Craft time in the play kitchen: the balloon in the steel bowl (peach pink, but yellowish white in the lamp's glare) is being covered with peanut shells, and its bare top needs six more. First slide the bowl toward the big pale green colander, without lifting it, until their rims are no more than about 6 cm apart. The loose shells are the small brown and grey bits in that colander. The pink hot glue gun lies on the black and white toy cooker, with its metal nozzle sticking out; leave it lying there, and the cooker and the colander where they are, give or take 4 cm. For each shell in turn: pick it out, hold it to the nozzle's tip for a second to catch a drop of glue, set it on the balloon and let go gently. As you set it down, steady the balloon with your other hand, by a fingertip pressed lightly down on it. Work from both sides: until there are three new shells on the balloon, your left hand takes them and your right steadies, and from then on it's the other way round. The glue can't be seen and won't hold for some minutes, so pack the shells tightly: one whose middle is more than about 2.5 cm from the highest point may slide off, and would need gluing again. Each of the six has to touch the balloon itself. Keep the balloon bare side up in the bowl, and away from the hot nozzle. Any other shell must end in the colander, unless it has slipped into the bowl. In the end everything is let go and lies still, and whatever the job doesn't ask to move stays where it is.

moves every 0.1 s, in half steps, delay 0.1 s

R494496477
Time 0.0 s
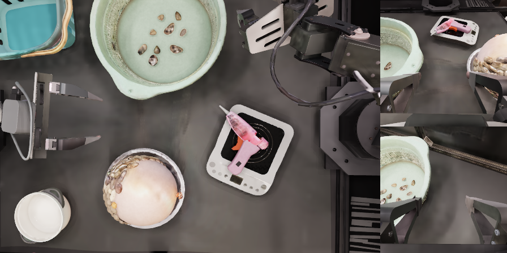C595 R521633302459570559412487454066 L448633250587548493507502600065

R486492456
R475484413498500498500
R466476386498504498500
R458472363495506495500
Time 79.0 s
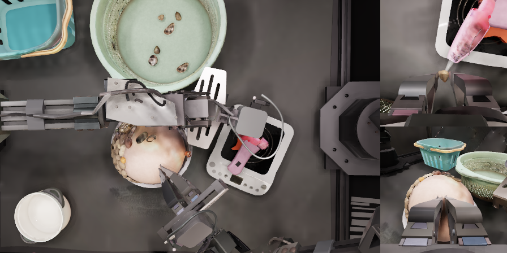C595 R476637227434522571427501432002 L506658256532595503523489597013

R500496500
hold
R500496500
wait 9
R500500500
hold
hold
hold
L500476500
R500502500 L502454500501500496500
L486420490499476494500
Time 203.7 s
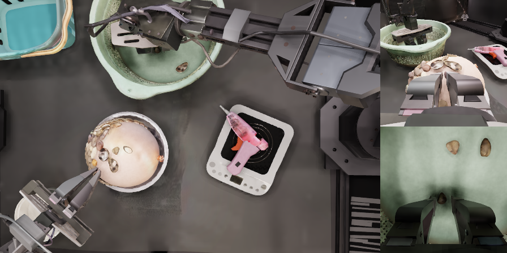C595 R470669291497600499400497491016 L447632226564526572425500566002

R500506498
R500506498
R504508497 L500498500
R502508498
R501508496
R501506496
R501506496
R502506498 L500498500
R502506498
R501506496
R501508496 L502496500
R501506496 L502496500
R502506498
R502508498
R502506498 L500496500
R502506498
R501506496
R502506498
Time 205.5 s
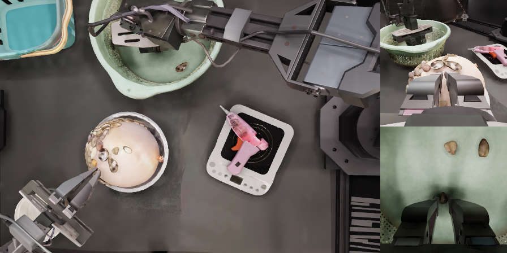C595 R471669291496600500400496492012 L447632225564527572425500567002

R502482498500498498495
R502458498500498498504
R505412493
R502364489501494504500
R518336473503488508500 L500500500
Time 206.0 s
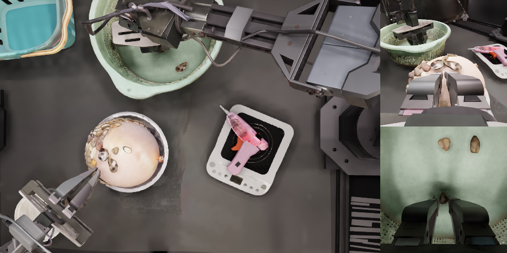C595 R473663290500600498400500491012 L447632226564527572425500566002

R538334451503482508500
R564362422503478506500
R587392402501476504500
R605440391500474502500
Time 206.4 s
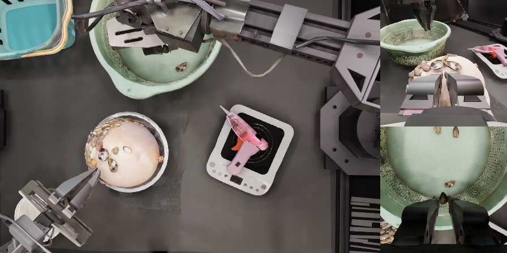C595 R481639282498600499402498482012 L447632226564527572425500566002

R613476387500474502500 L500502500
R604530395502478502500
R593570405500480502500
R562592437500486502500
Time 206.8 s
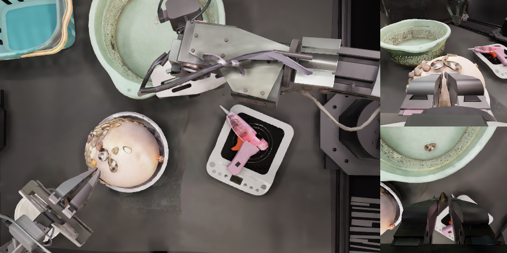C595 R500637263498600498405497468012 L447632226564527572425500566002

R535598466500494502500
R514576485
R507556491
R501532494 L500504500
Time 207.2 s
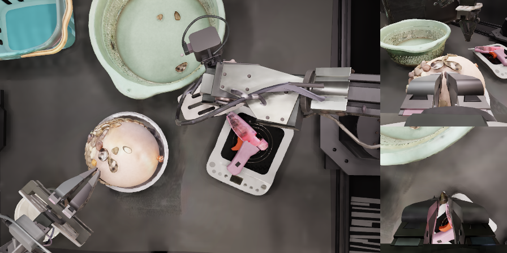C595 R506651258496600499407495464012 L447632226564527572425500566002

R501518496
R501510494
R503508493
R503508493
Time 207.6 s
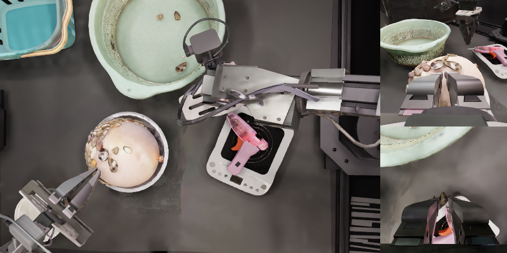C595 R506653258496600499407495464012 L447632225564527572425500566002

R503508493
R501506496
hold
hold
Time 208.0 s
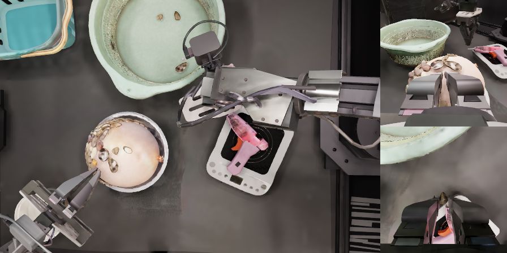C595 R506654257497600498407496464012 L447632225564526572425500567002

L500500502
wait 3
L498498502
R502504500
R502508500 L500496500
R500512498
R500514500 L500496500
R500514500
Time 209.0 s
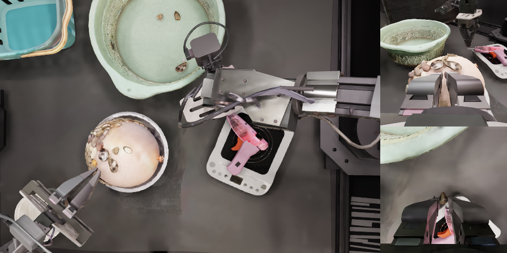C595 R507656257497600498407496464012 L447632225564526572425500567002

R500514500 L500494498
R500514500 L500496500
R500512500 L500494500
R502506502
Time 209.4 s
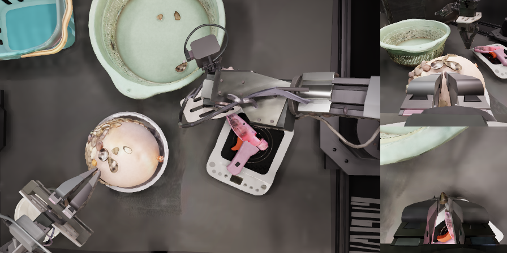C595 R506658257497600498407496464012 L447632225564527572425500566002

hold
L500498500
hold
L500500500
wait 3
L502502500
hold
R498474500
R500450500
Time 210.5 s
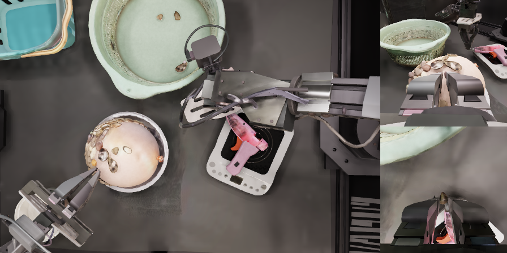C595 R507659257497600498407497464012 L447632225564527572425500566002

R465416486500516502500
R428392470501534508500 L500502498
R394392447502564512500 L500504500
R375400434501586516500 L500506500
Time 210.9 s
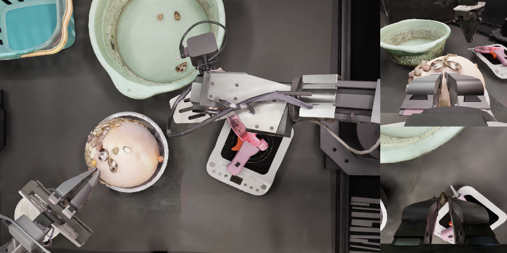C595 R498644252496600499401496486012 L447632225564527572425500566002

R367414432503600516500
R367422432505604517500 L500504500
R364430430509596515500
R360432427508588513500
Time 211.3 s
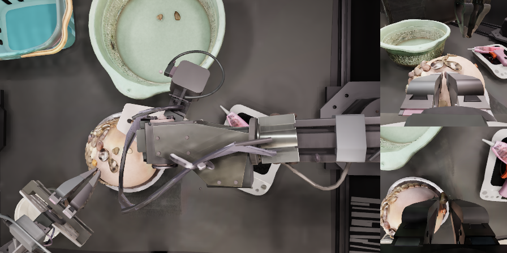C595 R478633241490599506411488544012 L447632225564526572425500567002

R384462441508556509500
R411486454505526507500
R448504479503510506500
R475508494503504506500
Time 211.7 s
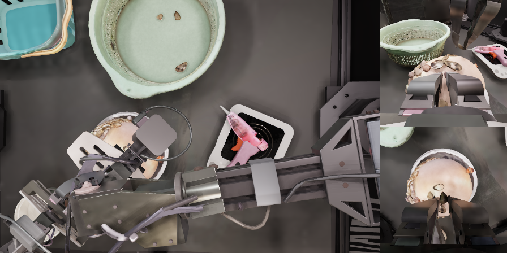C595 R460630231490599513430484569012 L447632225564526572425500567002

R488500500 L500500500
R492490501
R498492500 L498500502
R498492500
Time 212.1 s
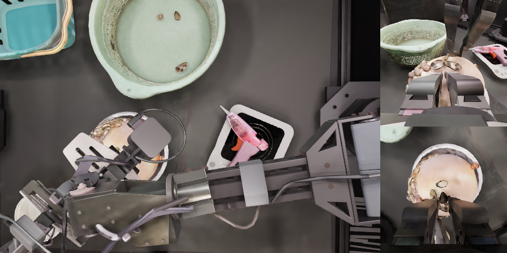C595 R458632231489598514431482570012 L447632225564526572425500567002

R498492498 L498496500
R498490498 L500496498
R497488496
R498490498 L500496500
R498490500 L500496500
R498492500 L500496500
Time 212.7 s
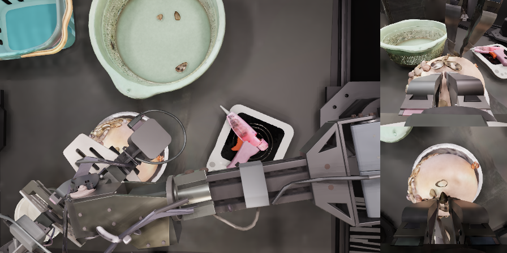C595 R458632231488598514431482570011 L447632225564526572425500567002

R498492500 L500494500
R498492498 L500496500
R498492500 L500496500
R500494500 L502496500
R500496500
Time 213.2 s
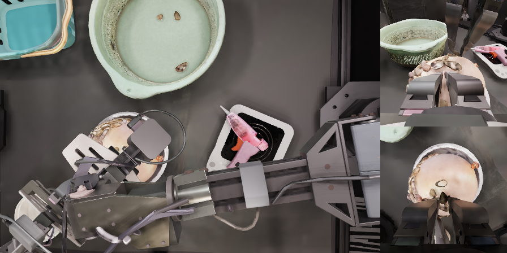C595 R458631231488598514431481570011 L447632226564527572425500566002

R500496498
hold
hold
L500500500
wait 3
R502504500
R500510500
R502514502 L500502500
R505520503
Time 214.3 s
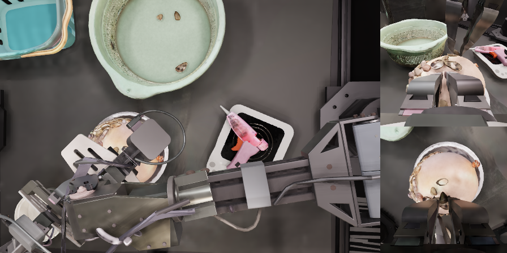C595 R458631230487598514431481570011 L447632226564527572425500566002

R506524501 L500504500
R504524501 L500506500
R504522501 L500504500
R504520501 L500504500
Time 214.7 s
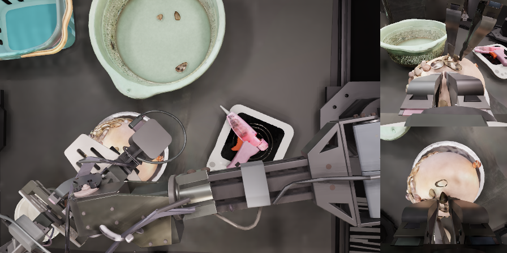C595 R458633230486598514431481570011 L447632225564527572425500566002

R504516501 L500506500
R505514503 L500506500
R504514501 L500506500
R504514501 L500506500
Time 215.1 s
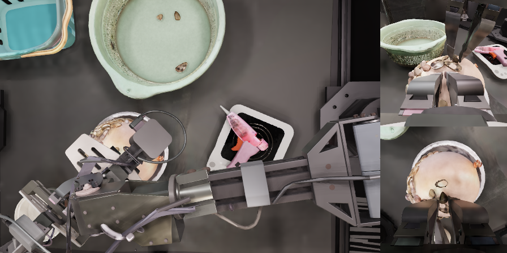C595 R457634230486598514431480570011 L447632225564526572425500567002

R505512503 L498506500
R504510501 L498504500
R502508502
R502506502
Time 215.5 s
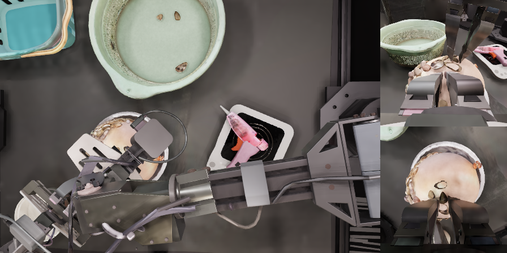C595 R458635230487598514431481570011 L447632225564526572425500567002

R500504502 L500500500
hold
R503506504
R500504502
R500504502
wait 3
R500502500500500498514 L500498500
R500502500500500498506
hold
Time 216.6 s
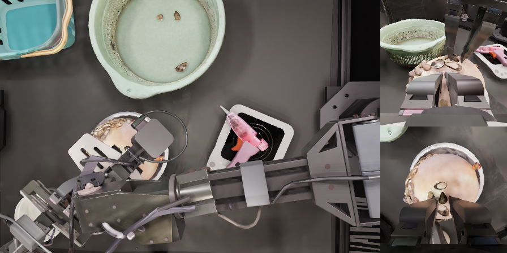C595 R458635231488598514431481570017 L447633225564526572425500567002

hold
hold
hold
hold
